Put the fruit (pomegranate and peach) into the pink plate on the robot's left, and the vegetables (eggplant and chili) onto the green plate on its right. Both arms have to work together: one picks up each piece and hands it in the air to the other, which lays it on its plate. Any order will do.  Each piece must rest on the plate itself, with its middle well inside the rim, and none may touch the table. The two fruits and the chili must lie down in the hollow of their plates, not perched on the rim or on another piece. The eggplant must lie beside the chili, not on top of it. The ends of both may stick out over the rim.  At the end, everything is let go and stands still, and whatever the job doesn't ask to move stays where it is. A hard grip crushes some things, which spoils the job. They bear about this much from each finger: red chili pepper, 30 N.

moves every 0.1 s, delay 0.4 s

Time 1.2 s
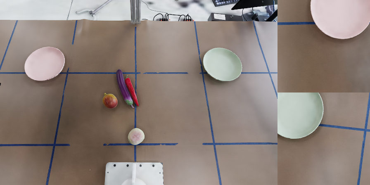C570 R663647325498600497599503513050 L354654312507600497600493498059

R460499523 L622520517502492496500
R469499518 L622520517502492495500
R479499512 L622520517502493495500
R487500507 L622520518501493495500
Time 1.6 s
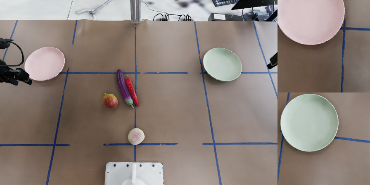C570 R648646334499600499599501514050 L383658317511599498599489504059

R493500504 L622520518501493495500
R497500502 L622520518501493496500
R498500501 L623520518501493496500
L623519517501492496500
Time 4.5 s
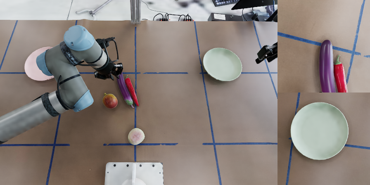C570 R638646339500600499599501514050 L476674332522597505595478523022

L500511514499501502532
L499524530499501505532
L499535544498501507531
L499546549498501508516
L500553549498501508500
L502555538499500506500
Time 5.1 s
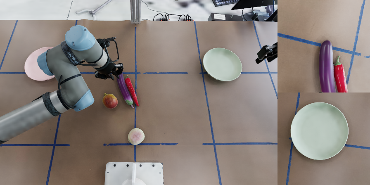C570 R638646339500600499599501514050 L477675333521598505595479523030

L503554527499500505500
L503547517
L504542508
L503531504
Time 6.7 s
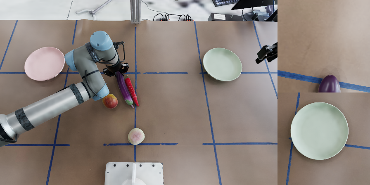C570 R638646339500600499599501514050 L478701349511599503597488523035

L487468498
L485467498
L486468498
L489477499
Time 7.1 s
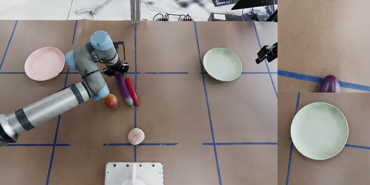C570 R638646339500600499599501514050 L478700349512599503597488522035

L492485500
L494492500
L495496501
L496498501
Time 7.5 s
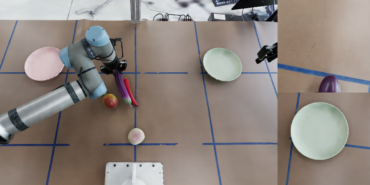C570 R638646339500600499599501514050 L476693348512599503597488522035

L497499501
L497499501
L497499501
L497499501
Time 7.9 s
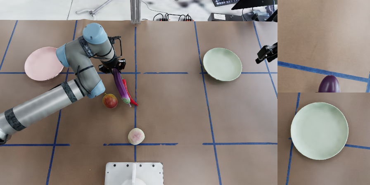C570 R638646339500600499599501514050 L475691348512599503597488522035

L498499501
L498500500
hold
hold
hold
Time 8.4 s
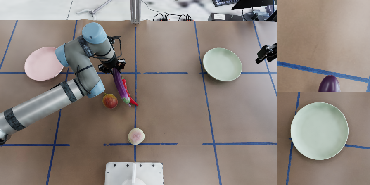C570 R638646339500600499599501514050 L474690348512599503597488523035

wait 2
R497500499501500502509 L501498500
R493499497502500504509 L501495500
R484498493503499510509 L502488500500500499490
R476497490505499515509 L503482499
R464495485506499522500 L510474497501501494490
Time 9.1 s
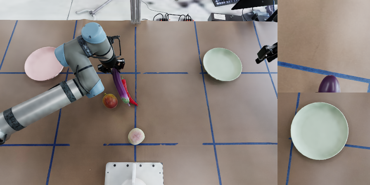C570 R638646339499600499599501514050 L474690348511599503597488523035

R455494480508499528500 L516467495501501490490
R445492476509499534500 L528461491502502483490
R439491472510498538500 L538457487503503476490
R435491468510498541500 L550454483503504469490
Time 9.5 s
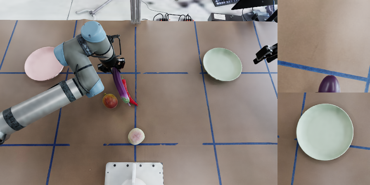C570 R635646338493600502599507514059 L474688348512599503597488523035

R433490465509498543500 L558452479504505463490
R433489464506498544500 L565450477504505460490
R431489462503498546500 L568449475504505457490
R429488460498499547500 L569450473504506456490
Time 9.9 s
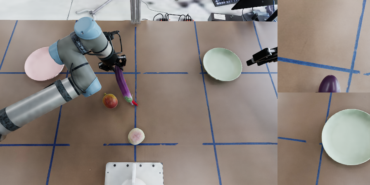C570 R623644334467594510594531517059 L480679346524597504595475521035

R427488459494499549500 L571451471504506455490
R426487459488499550500 L572449470504506455490
R426487458483498550500 L573448470505506455490
R427486459479498550500 L572448471505506455490
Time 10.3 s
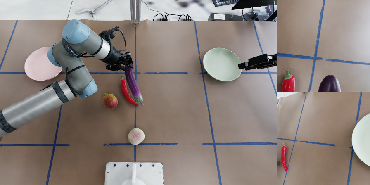C570 R609642328441579515580556520059 L495668342554584507582446516035

R430486460477497549500 L572448471505506455490
R435487463477497545500 L570448472504506455490
R441488467478497542500 L568449472504506456490
R449490472480497536500 L561454474503505460490
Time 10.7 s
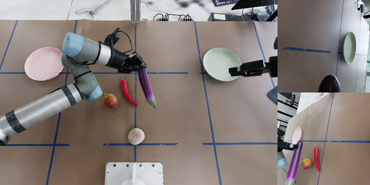C570 R593640321417554512555582517059 L512656336581558506557419509035

R456491476483498531500 L554459477503505465490
R466493482487498524500 L542467481502504472490
R474495486490499518500 L533474485502503478490
R483497491493499512500 L522482489501502486490
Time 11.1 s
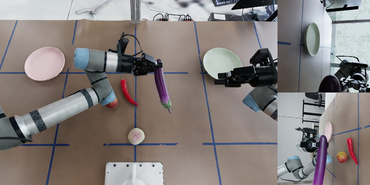C570 R577637312402520503520598501059 L530644330597525504524403503035

R489498494496500507500 L514489493501501491490
R494499497497500504500 L508493495500501495490
R497500498 L505496497
R498500499 L504497498
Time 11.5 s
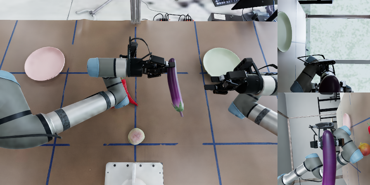C570 R568635307400499500499599489059 L540636326600500501500400500035

L503498498
L503499498
L502499498
L502499499
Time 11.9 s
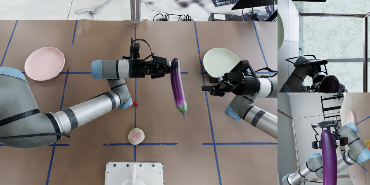C570 R566634306400494500494599486059 L542634325600494500494400500035

L502499499
L502499499
L503498499
L503498499
L503498499
L502499499
L502499499
L502500499
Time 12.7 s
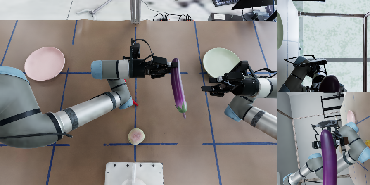C570 R566634306400494500494599486059 L543634324600494500494400500035

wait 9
R492500500
R484500499
R465499499
R447498498499499500500
R434497498
R426497498
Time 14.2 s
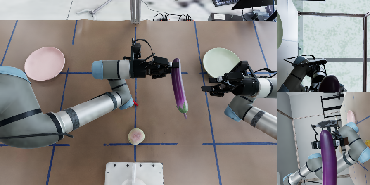C570 R565634306400494500494599486059 L543634324600493500493400500035

R433497498
R441497498
R456497499
R469498499
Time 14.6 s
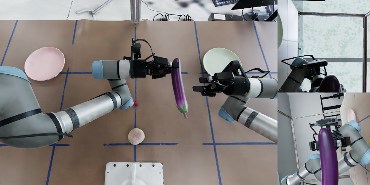C570 R555634306400494500494599485059 L543634324600493500493400500035

R481498499
R489499499
R494499499499500500460
R496499499499500500460
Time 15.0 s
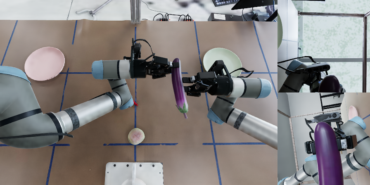C570 R541634306400494500494599485059 L543634324600493500493400500035

R497499500499500500460
R498499500
R498500500500500500460
R499500499500500500461
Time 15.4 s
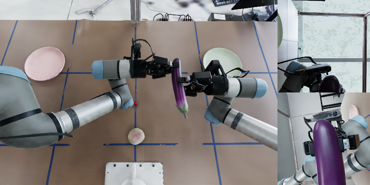C570 R537633306400494500494599485059 L543634324600493500493400500035

R499500499500500500462 L499500500500500501522
R499500499500500500462 L499500500500500501522
R499500499500500500462 L499500500500500500522
R499500500 L500500500500500500522
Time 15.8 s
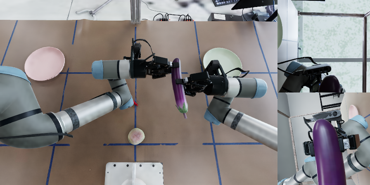C570 R537633306400494500495599484038 L543634324600493500493400500035

R504500500 L499500500500500500516
R510500500
R525503503502500497490
R539505506503500495490
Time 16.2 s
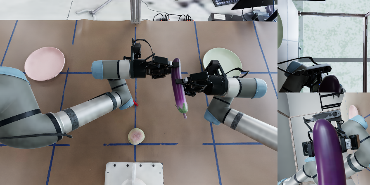C570 R537633306400494500495599484038 L543634324600494500494400500048

R556512517509499486490 L496504500499499504500
R570517526514499479490 L492507499499498507500
R580524538520498470490 L483515497497496516500
R588529548525498462490 L475521495495494524500
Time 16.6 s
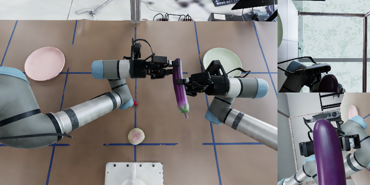C570 R539634306400495500495599485038 L543634324600494500494400500056

R593532554528498457490 L464530492493492534500
R596534558530497454490 L454537488490491542500
R598534560528497452490 L446542486489489548492
R598534561526496452490 L441545484488489552492
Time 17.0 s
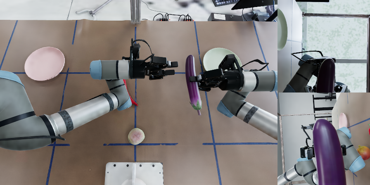C570 R554638312401511499511599495038 L542636324600500501500400501056

R599534560519495452490 L437547483488488554492
R599534560513494452490 L434548482487488556490
R600534559506494452490 L432549482487487558500
R600533558500495452490 L430550481486487559500
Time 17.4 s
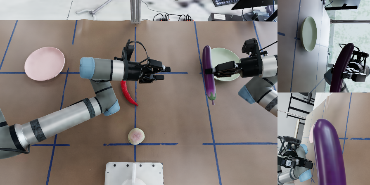C570 R576646326412546505547586520038 L533644322595531507531405510056

R602533558496495451490 L428551480486487560500
R605534559493496450490 L427552478485487561500
R603533557492496451490 L431548479486488558500
R601531555492496452490 L437542480487489553500
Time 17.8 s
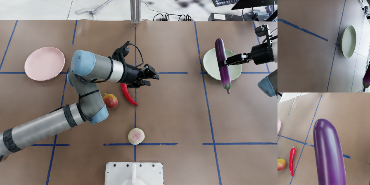C570 R598654341436576511575558532038 L520655319573568511565427523047

R586526545492497459490 L449532483490491543500
R570519534493497467490 L461523487492494533500
R546512521495498478490 L476514491495496521500
R528506512497499487490 L487508495497498513500
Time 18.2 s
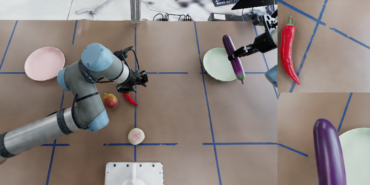C570 R619662355466594509590529533038 L505667315534594507586466537046

R515503507498500493490 L494504497499499507500
R507501504499500497490 L499502498499500503500
R504500502
R502499502 L502500500
